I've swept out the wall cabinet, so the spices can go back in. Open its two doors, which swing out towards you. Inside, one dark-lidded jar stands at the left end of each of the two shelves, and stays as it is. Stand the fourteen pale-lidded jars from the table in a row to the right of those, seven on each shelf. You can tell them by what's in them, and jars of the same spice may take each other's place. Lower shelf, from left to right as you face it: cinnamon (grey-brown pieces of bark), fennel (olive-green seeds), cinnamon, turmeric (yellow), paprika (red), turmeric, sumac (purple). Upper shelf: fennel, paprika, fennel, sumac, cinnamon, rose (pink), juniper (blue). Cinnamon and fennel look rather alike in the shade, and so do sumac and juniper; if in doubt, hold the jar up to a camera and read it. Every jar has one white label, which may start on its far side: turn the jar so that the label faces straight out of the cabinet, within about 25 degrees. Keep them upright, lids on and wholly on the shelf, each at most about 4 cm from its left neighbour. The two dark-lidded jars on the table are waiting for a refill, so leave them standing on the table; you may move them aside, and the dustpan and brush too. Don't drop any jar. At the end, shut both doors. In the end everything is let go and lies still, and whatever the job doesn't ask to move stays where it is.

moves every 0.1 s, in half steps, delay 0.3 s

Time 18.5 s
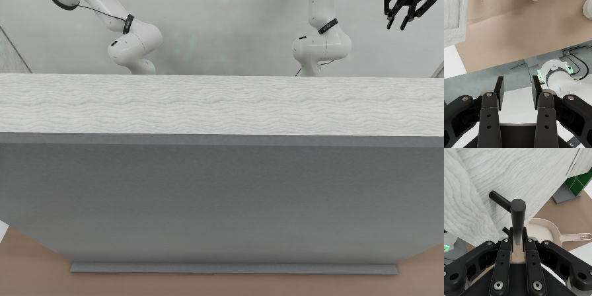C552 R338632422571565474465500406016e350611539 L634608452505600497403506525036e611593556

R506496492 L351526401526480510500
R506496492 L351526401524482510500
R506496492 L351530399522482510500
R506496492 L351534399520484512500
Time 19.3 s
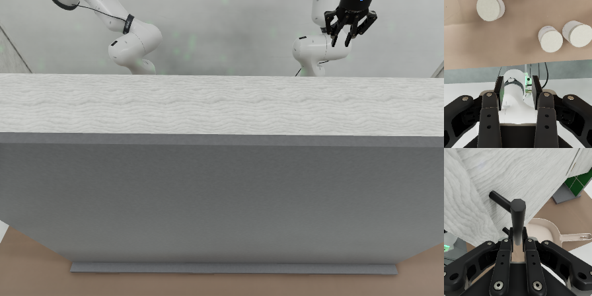C552 R338632422571565474465500406016e350611539 L589611433506599508401506509036e606584535

R506496492 L343562393502492514500
R506496492 L341568393500494514500
R506496492 L343576395496496512500
R506496492 L347582395492498510500
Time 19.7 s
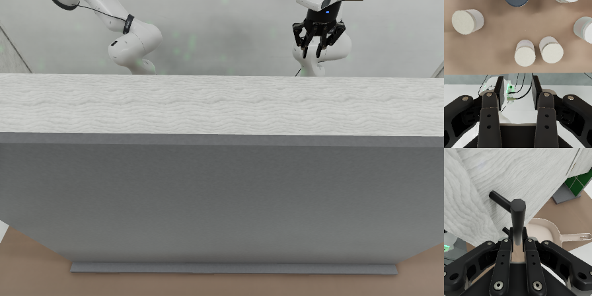C552 R338632422571565474465500406016e350611539 L566614423506600506400506504036e603582522

R506496492 L353590393488500508500
R506496492 L357598395484502506500
R506496492 L359606395480504506500
R506496492 L359614399476506506500
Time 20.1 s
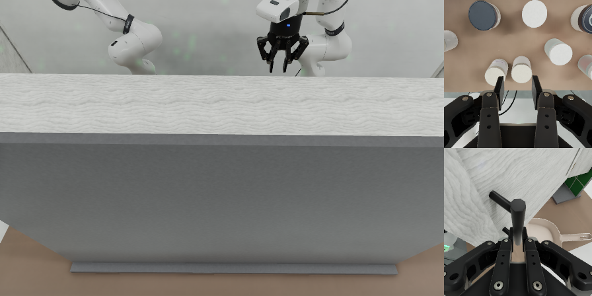C552 R338632422571565474465500406016e350611539 L540620413503600497400503503036e601582511

R506496492 L361624401472508508500
R506496492 L365634405470510508500
R506496492 L371646409466512508500
R506496492 L373652413464512506500
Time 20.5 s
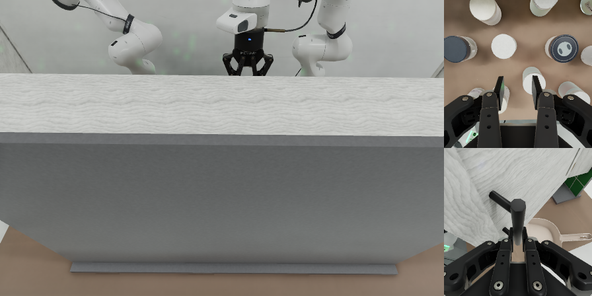C552 R338632422571565474465500406016e350611539 L517628402501598478400502506036e598583502

R506496492 L375656415464512508500
R506496492 L373658419466514508500
R506496492 L373662417466514510500
R506496492 L373664415466514510500
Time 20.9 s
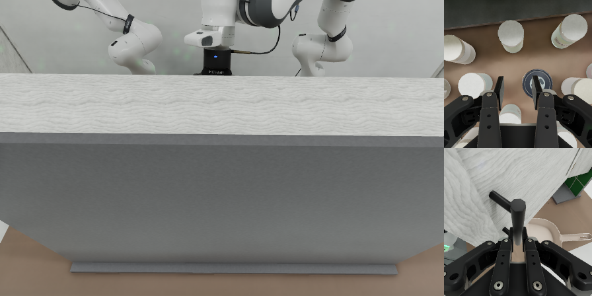C552 R338632422571565474465500406016e350611539 L495640391495589454401501513036e594586493

R506496492 L381666417468514508500
R506496492 L385664419472512508500
R506496492 L407668427480510506500
R506496492 L426676433486508504500
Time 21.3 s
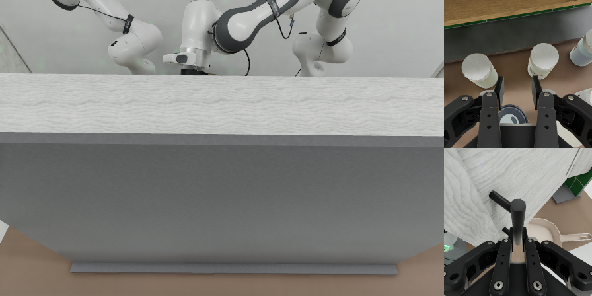C552 R338632422571565474465500406016e350611539 L474652383486573433402501520036e587592483

R506496492 L458678444494504502500
R506496492 L482678454
R506496492 L500648462506500498500
R506496492 L512616468508500496500
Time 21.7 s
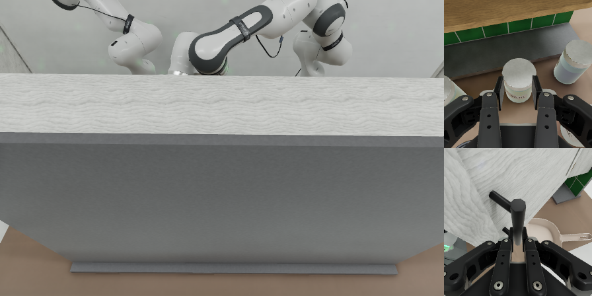C552 R338632422571565474465500406016e350611539 L458666377479559422403500526036e578601473

R506496492 L516590472508500496500
R506496492 L520578476508500496500
R506496492 L522580478508500494500
R506496492 L522584478508500494500
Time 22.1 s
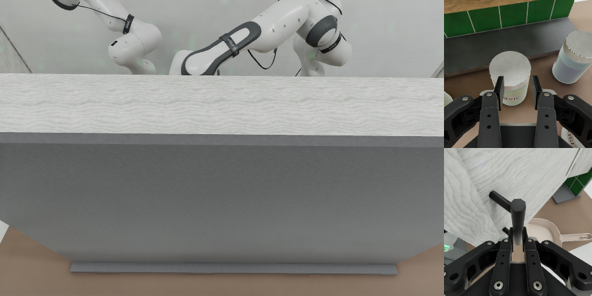C552 R338632422571565474465500406016e350611539 L454677375477557421404499527036e573607470

R506496492 L520580482508500494500
R506496492 L512560490506500496500
R506496492 L506532496
R506496492
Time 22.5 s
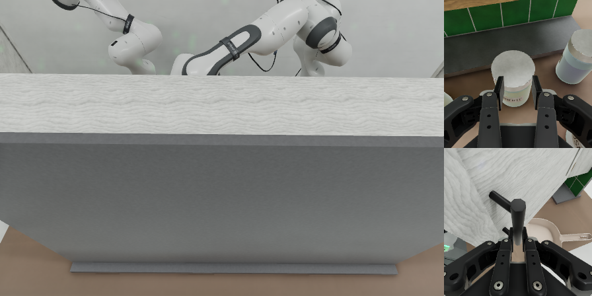C552 R338632422571565474465500406016e350611539 L456681373478558422404499527036e572608468

R506496492 L498484500
R506496492 L498482500
R506496492 L500486502
R506496492 L502492504
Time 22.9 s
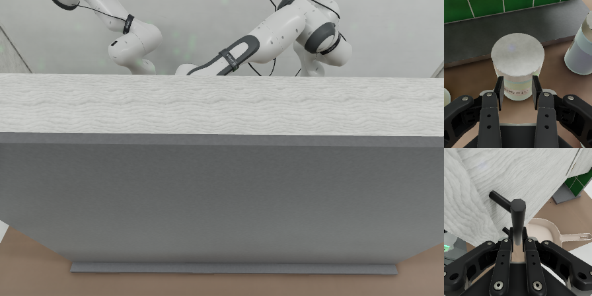C552 R338632422571565474465500406016e350611539 L457689372479561423404500527036e571611466

R506496492 L506496504
R506496492 L506498504
R506496492 L508498502
R506496492 L508500502
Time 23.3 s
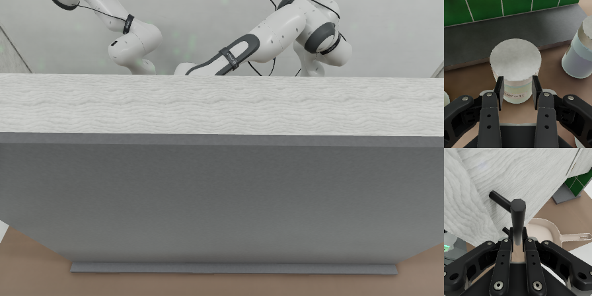C552 R338632422571565474465500406016e350611539 L456687372478560423404500527036e571611466

R506496492 L508500502
R506496492 L508502504
R506496492 L508502502
R506496492 L506502502
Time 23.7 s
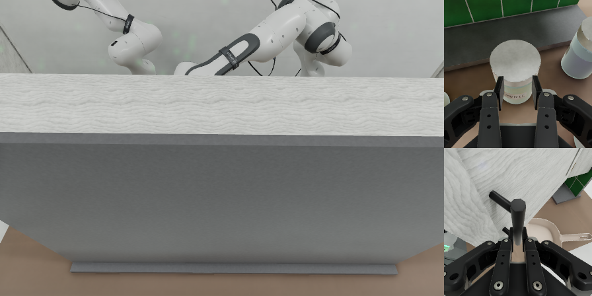C552 R338632422571565474465500406016e350611539 L456686372478560423404499527036e572610466

R506496492 L504500500
R506496492
R506496492
R506496492
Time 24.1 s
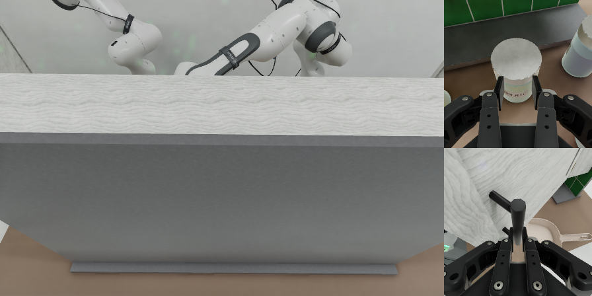C552 R338632422571565474465500406016e350611539 L457687372478560423404500527036e572610467

R506496492
R506496492
R506496492 L498502498500500500540
R506496492 L498504496502500500540
R506496492 L496508492502500500540
R506496492 L496510488502500500538
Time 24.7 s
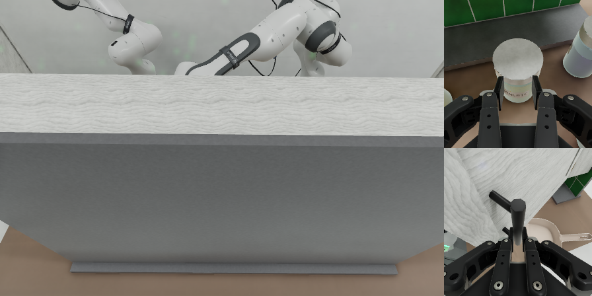C552 R338632422571565474465500406016e350611539 L457687372479560423404500527037e572610467

R506496492 L492518480502500500526
R506496492 L488524472502500500514
R506496492 L482536460
R506496492 L472548446
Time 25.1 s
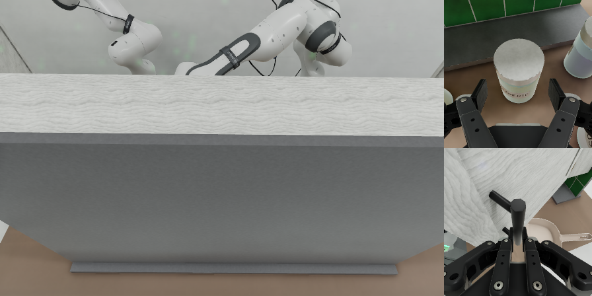C552 R338632422571565474465500406016e350611539 L457687372479560423404500526080e572610467

R506496492 L468552440
R506496492 L464552438
R506496492 L464548442
R506496492 L464542446498506498500
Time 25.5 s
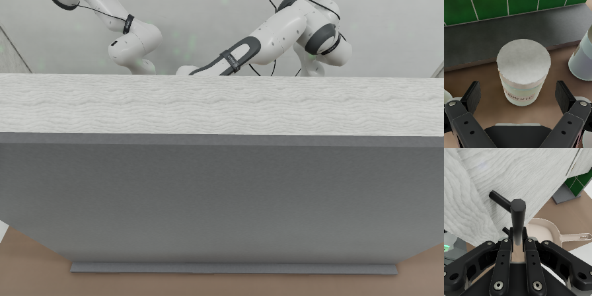C552 R338632422571565474465500406016e350611539 L458689368480561423403500525088e571612465

R506496492 L466536452498508498500
R506496492 L468532454498508498500
R506496492 L472526464498508498500
R506496492 L474520472498508498500
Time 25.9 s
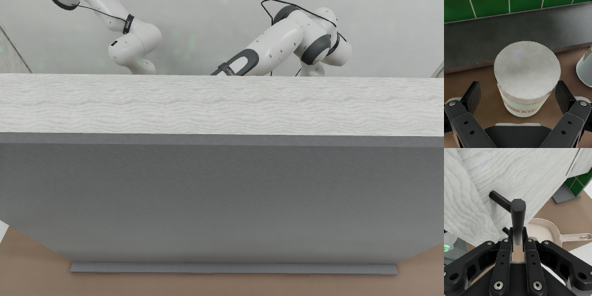C552 R338632422571565474465500406016e350611539 L457695362481561423403499523088e569619461

R506496492 L476518478498508498500
R506496492 L476514482498508498500
R506496492 L478512484498508498500
R506496492 L478512486498508498500
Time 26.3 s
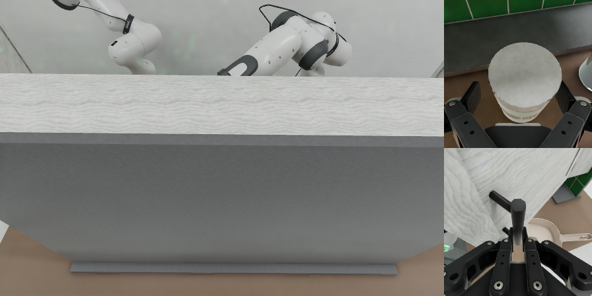C552 R338632422571565474465500406016e350611539 L456697359481561423403499523088e568622459

R506496492 L480512488498506500500
R506496492 L482506490
R506496492 L488500492
R506496492 L494494496
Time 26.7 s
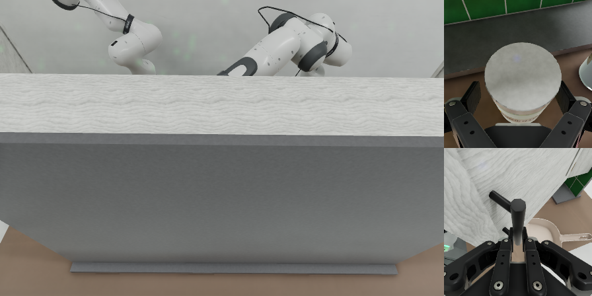C552 R338632422571565474465500406016e350611539 L455698358480561423403500526088e567624459

R506496492 L500492498
R506496492 L504494500
R506496492 L504496502
R506496492 L506498504
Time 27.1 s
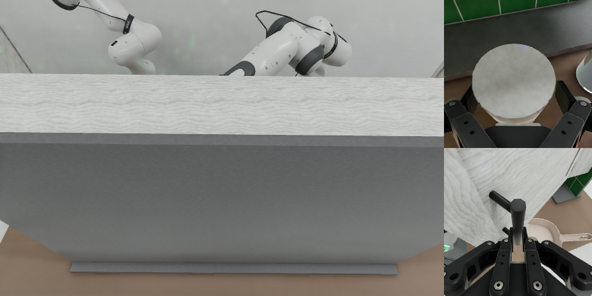C552 R338632422571565474465500406016e350611539 L452699357479560423404500527088e565626458

R506496492 L506498504
R506496492 L506498504
R506496492 L506498504
R506496492 L506498504
R506496492 L506498504
R506496492 L506498504
R506496492 L506498504
R506496492 L506498504
R506496492 L506498502
R506496492 L504500500
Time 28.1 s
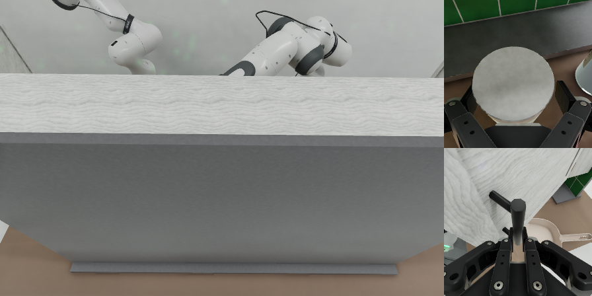C552 R338632422571565474465500406016e350611539 L452699357478560423404500527088e565626458

R506496492
R506496492
R506496492
R506496492
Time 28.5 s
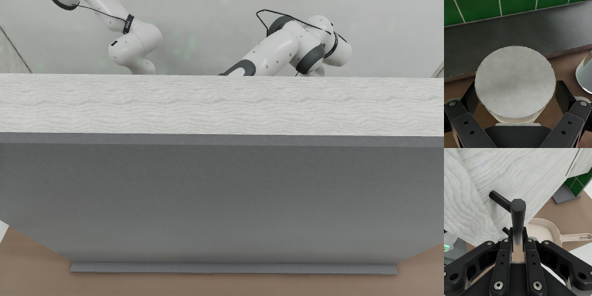C552 R338632422571565474465500406016e350611539 L453698357479560423404500527088e566625458

R506496492
R506496492 L498500500500500500460
R506496492 L498500500500500500460
R506496492 L498500500500500500460
R506496492 L498500500500500500460
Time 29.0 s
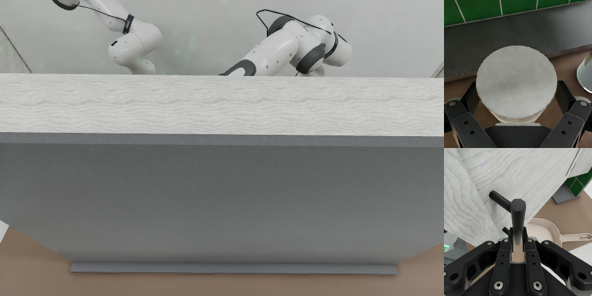C552 R338632422571565474465500406016e350611539 L453698357479560423404500527087e566625458

R506496492 L498500500500500500460
R506496492 L498500500500500500460
R506496492
R506496492
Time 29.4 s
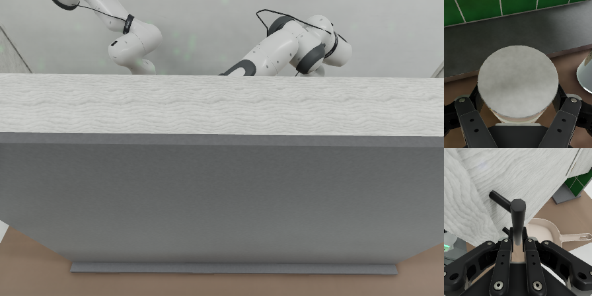C552 R338632422571565474465500406016e350611539 L453698357479560423404500527076e566625458

R506496492
R506496492
R506496492
R506496492
R506496492
R506496492
R506496492 L500472500
R506496492 L502444500
R506496492 L518414498500494500490
R506496492 L536390494500490500490
R506496492 L574372489500482498490
R506496492 L604368491500476496490
R506496492 L630370495502470494490
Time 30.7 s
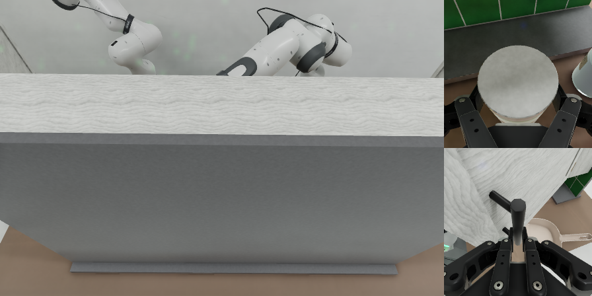C552 R338632422571565474465500406016e350611539 L453693357478560423403499526076e567623459

R506496492 L644370499502468492490
R506496492 L652372501504466492490
R506496492 L654376501504466492490
R506496492 L654388499504466492490
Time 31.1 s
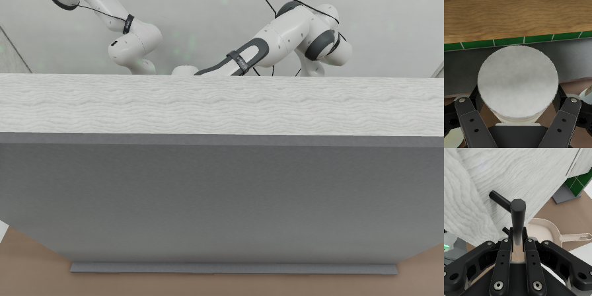C552 R338632422571565474465500406016e350611539 L467673353489559420401497511076e573612464

R506496492 L654400497502468494490
R506496492 L636430497502474494490
R506496492 L620454495504478494490
R506496492 L580478501504486494490
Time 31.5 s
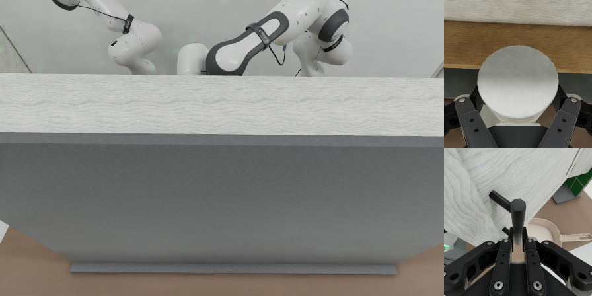C552 R338632422571565474465500406016e350611539 L487655350504559420400498493076e581602470

R506496492 L548490506504492496490
R506496492 L524496512504496496490
R506496492 L514496512
R506496492 L514492512
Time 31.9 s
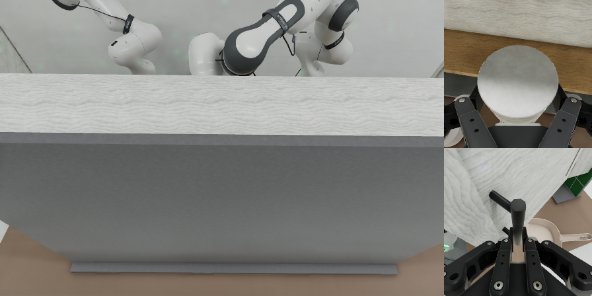C552 R338632422571565474465500406016e350611539 L501650348512559421401498484076e585597473

R506496492 L514488510
R506496492 L512488510
R506496492 L508490508
R506496492 L504494506
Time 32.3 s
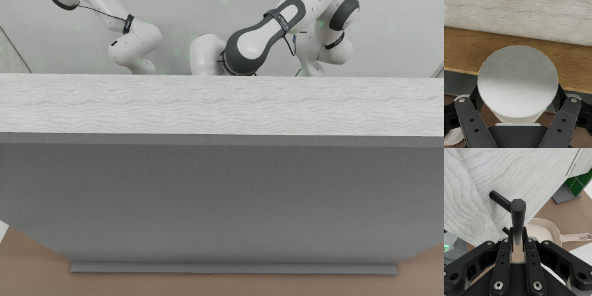C552 R338632422571565474465500406016e350611539 L501650349513560421401499483076e586597474

R506496492 L502498504
R506496492
R506496492 L498504498
R506496492 L498502498
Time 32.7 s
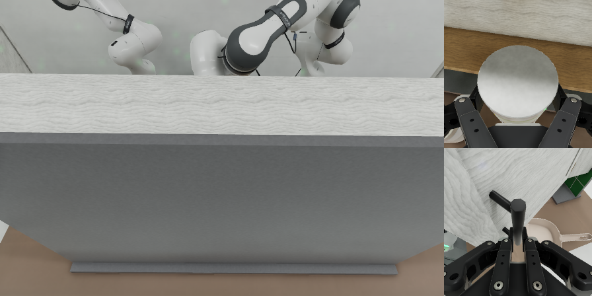C552 R338632422571565474465500406016e350611539 L502649350514560422402500483076e586596475

R506496492
R506496492
R506496492
R506496492
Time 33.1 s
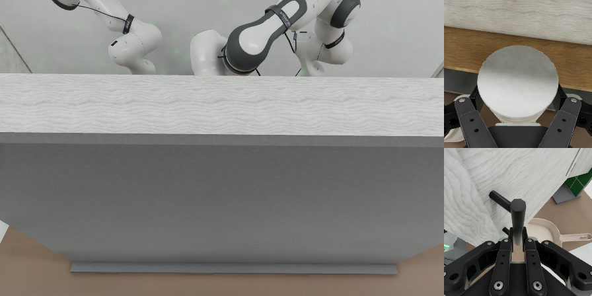C552 R338632422571565474465500406016e350611539 L503649350514561422402500483076e586596475

R506496492
R506496492
R506496492
R506496492
R506496492
R506496492
R506496492
R506496492
R506496492 L498502472
R506496492 L498502448
R506496492 L495504424
R506496492 L491510406
R506496492 L487516398
R506496492 L483516394
R506496492 L481516398
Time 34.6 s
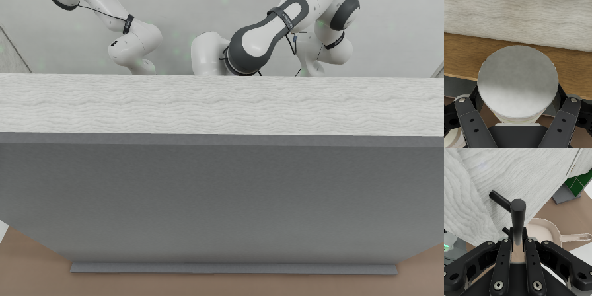C552 R338632422571565474465500406016e350611539 L504648345515560421402501482076e585598472

R506496492 L481512400
R506496492 L483510410
R506496492 L485508416
R506496492 L490512440
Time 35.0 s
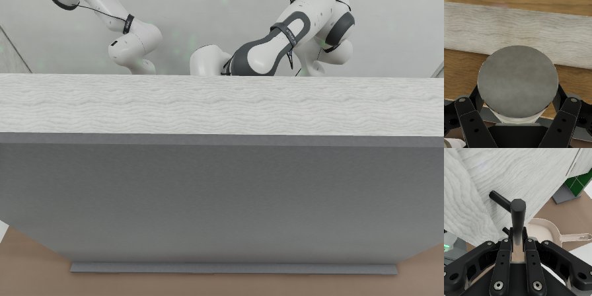C552 R338632422571565474465500406016e350611539 L504649331515560422402501483076e582606464

R506496492 L492514462
R506496492 L494516480
R506496492 L498516488
R506496492 L502510492
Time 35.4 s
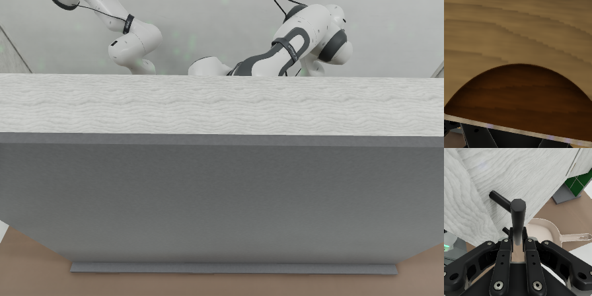C552 R338632422571565474465500406016e350611539 L503650321514560421401501484076e578615458

R506496492 L504506492
R506496492 L504506492
R506496492 L504506492
R506496492 L504506492
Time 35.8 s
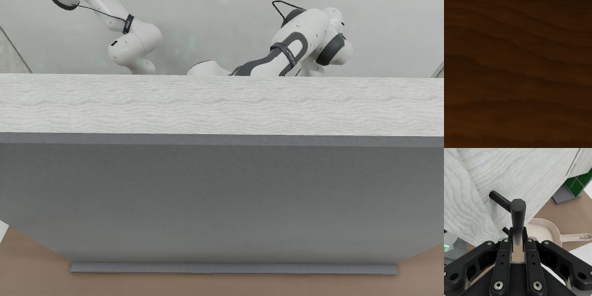C552 R338632422571565474465500406016e350611539 L502651320513560421401501484076e577617456

R506496492 L504506492
R506496492 L502506492
R506496492 L502506494
R506496492 L500504496
R506496492
R506496492
R506496492
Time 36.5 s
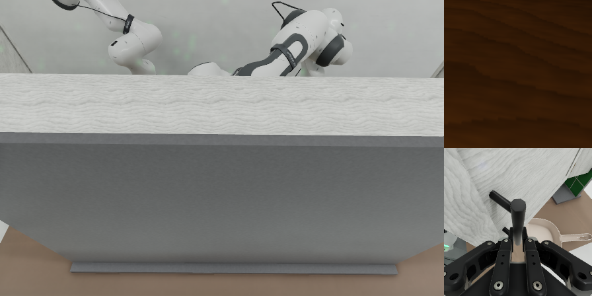C552 R338632422571565474465500406016e350611539 L502652319514561422401500483076e577618456

R506496492
R506496492 L500500502500500500514
R506496492 L500500502500500500512
R506496492 L500500500500500500512
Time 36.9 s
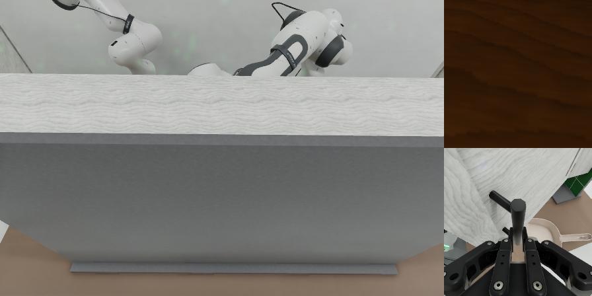C552 R338632422571565474465500406016e350611539 L502652319514561422401500483076e577618456

R506496492 L500500500500500500508
R506496492 L500504502
R506496492 L502508502
R506496492 L502508502
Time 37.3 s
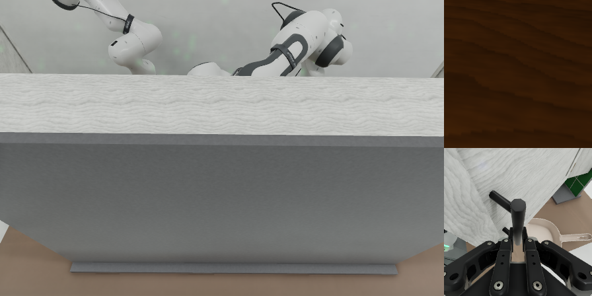C552 R338632422571565474465500406016e350611539 L502651319514560421401500483088e577618456

R506496492 L502508502
R506496492 L500508502
R506496492 L500506502
R506496492 L500504502
R506496492
R506496492
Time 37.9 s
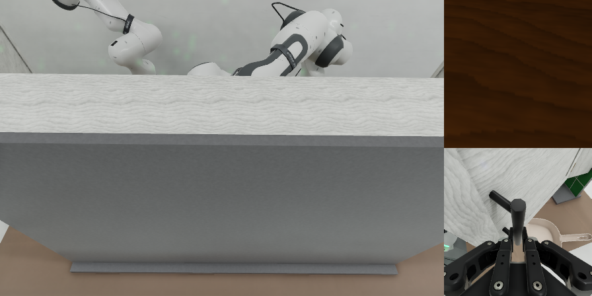C552 R338632422571565474465500406016e350611539 L502652319514561422402500483088e577618456

R506496492
R506496492
R506496492 L502492508
R506496492 L502486518
R506496492 L502478528
R506496492 L504470536
R506496492 L504464544
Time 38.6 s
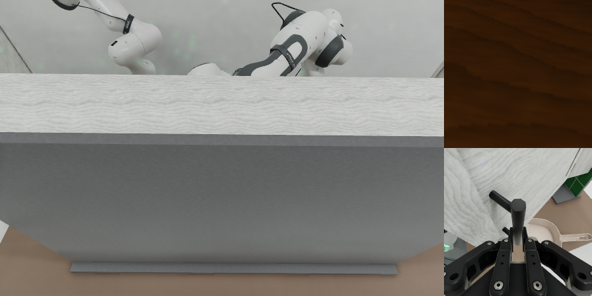C552 R338632422571565474465500406016e350611539 L502652319514561422401500483088e577618456

R506496492 L506460548
R506496492 L502452568
R506496492 L501442584
R506496492 L505450608500494502500
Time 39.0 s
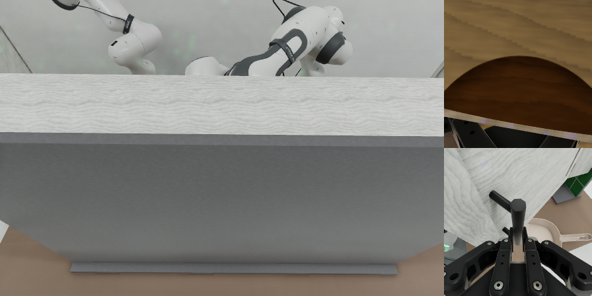C552 R338632422571565474465500406016e350611539 L500649323513560421401501484088e577615458

R506496492 L513458624500492502500
R506496492 L533496642500488502500
R506496492 L551528654500484500500
R506496492 L569556664500480500500
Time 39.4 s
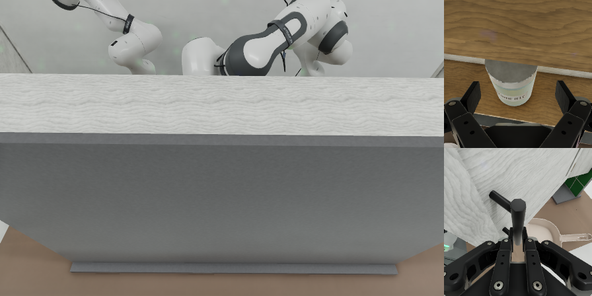C552 R338632422571565474465500406016e350611539 L498641333513560421401501485088e579608464

R506496492 L579568669500478500500
R506496492 L585570671498478500500
R506496492 L587566671498480500500
R506496492 L587562671498482500500
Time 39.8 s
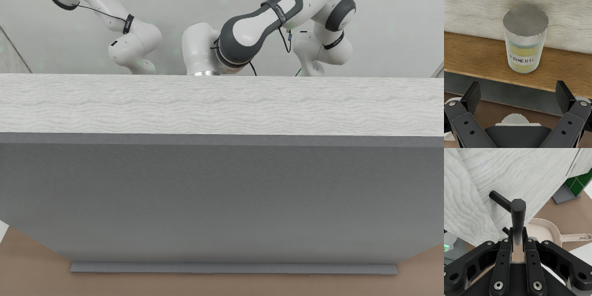C552 R338632422571565474465500406016e350611539 L501646355518560422403500478088e585595478

R506496492 L585560671498482502500
R506496492 L583558671498482502500
R506496492 L581556669496482502500
R506496492 L579554667496484502500
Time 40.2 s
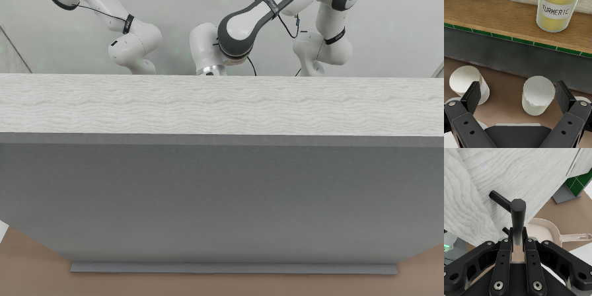C552 R338632422571565474465500406016e350611539 L509657376524560423404502471088e590588490

R506496492 L579554667498486504500
R506496492 L579552665498488504500
R506496492 L579548663498490504500
R506496492 L577546663498492504500
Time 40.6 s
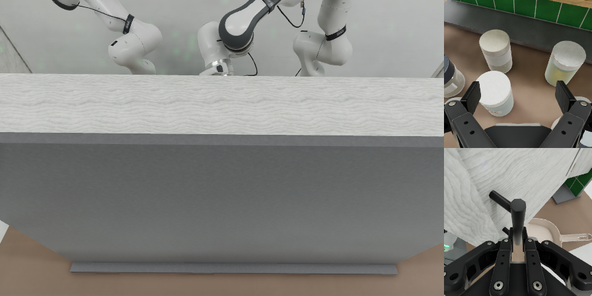C552 R338632422571565474465500406016e350611539 L517667400530559425407502465088e595584503

R506496492 L575544663496494506500
R506496492 L575540661496496506500
R506496492 L573538657496500506500
R506496492 L565528636498502506500
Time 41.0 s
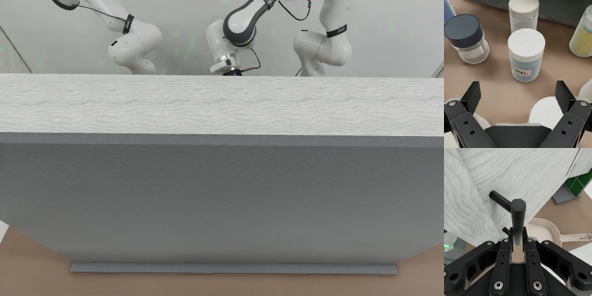C552 R338632422571565474465500406016e350611539 L526678425533560427408503462088e601582516

R506496492 L557518614498502508500
R506496492 L540504570496500508500
R506496492 L524494536496498508500
R506496492 L512490514498498508500
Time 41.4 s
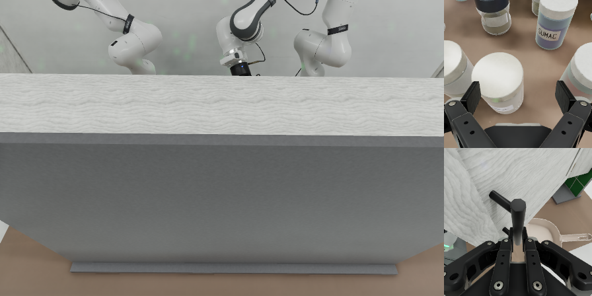C552 R338632422571565474465500406016e350611539 L535686448532560427407504463088e609583528

R506496492 L504492506500496508500
R506496492 L502494506502496508500
R506496492 L502494506502496508500
R506496492 L500492504502498506500
